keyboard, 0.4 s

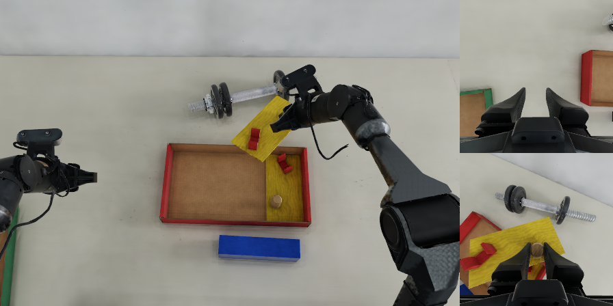R 146 772 454, -33 86 39, 84 9 53, 24. L -333 767 296, 1 94 35, 100 -1 -1, 39. Camera 909, 1 91 42, 100 -1 0

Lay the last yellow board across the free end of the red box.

R> a51 f11 s23 k1 q10 j2 x24
